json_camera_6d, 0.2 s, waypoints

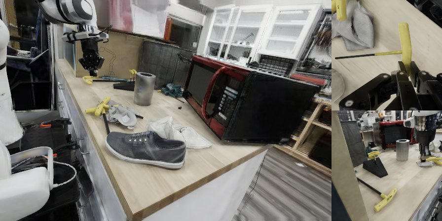R -355 -171 788, 4 98 17, -96 -1 27, 12. Camera 313, 19 -91 -38
{"arm": {"position": [-0.355, -0.171, 0.788], "rotation": [-0.269, 0.179, -0.946, -0.962, -0.006, 0.273], "gripper": 0.012}}

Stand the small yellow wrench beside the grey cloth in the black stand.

{"arm": {"position": [-0.347, -0.186, 0.808], "rotation": [0.202, 0.054, -0.978, -0.961, 0.206, -0.187], "gripper": 0.000}}
